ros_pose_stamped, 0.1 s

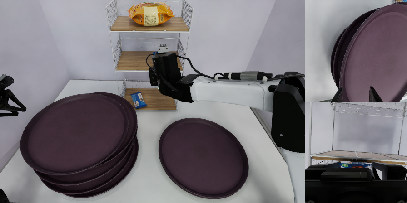R 493 -30 256, 97 5 -25, -7 99 -7, 62. L 268 444 227, 33 -36 -87, 18 -88 44, 33. Camera -84 5 589, 75 0 -66, 1 -100 1
right_pose: {position: {x: 0.4929, y: -0.0301, z: 0.2559}, orientation: {x: -0.051, y: 0.788, z: -0.007, w: 0.614}}
right_gripper: {position: 0.0621}
left_pose: {position: {x: 0.2676, y: 0.4443, z: 0.2274}, orientation: {x: 0.959, y: 0.127, z: 0.145, w: 0.210}}
left_gripper: {position: 0.0329}

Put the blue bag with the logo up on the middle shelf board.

right_pose: {position: {x: 0.5092, y: -0.0366, z: 0.2721}, orientation: {x: -0.011, y: 0.764, z: 0.013, w: 0.645}}
right_gripper: {position: 0.0461}
left_pose: {position: {x: 0.2677, y: 0.4444, z: 0.2275}, orientation: {x: 0.958, y: 0.127, z: 0.145, w: 0.210}}
left_gripper: {position: 0.0338}
